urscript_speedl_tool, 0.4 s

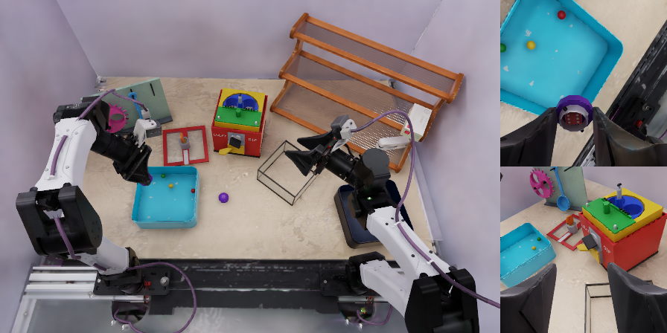R 130 700 445, -78 -4 62, 60 17 78, 52. L -266 787 403, 59 80 4, 53 -35 -77, 35. Camera 963, 2 88 48, 100 -2 0

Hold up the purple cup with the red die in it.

speedl(in_tool([0.007, -0.063, 0.087, 0.58, -0.01, -0.32]), a=5) # right
rq_move(105) # right
speedl(in_tool([0.212, 0.135, 0.073, -0.25, 0.30, -0.53]), a=5) # left
rq_move(255) # left
